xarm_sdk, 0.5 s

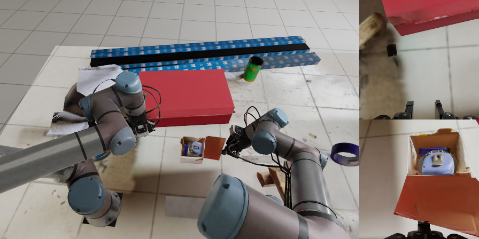R 273 -194 92, -8 47 -88, 99 -1 -10, 1. L 281 184 191, 0 1 -100, -7 -100 -1, 30. Camera -153 -9 939, 57 4 -82, 9 -100 2
right.set_servo_cartesian([272.5, -194.1, 92.3, -173.4, -28.1, 86.2])
right.set_gripper_position(7)
left.set_servo_cartesian([281.1, 183.9, 191.3, -179.6, 0.3, -4.0])
left.set_gripper_position(291)

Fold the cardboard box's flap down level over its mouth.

right.set_servo_cartesian([288.1, -105.4, 151.7, -180.4, -0.6, 85.8])
right.set_gripper_position(4)
left.set_servo_cartesian([281.0, 184.1, 191.1, -179.6, 0.3, -4.1])
left.set_gripper_position(292)
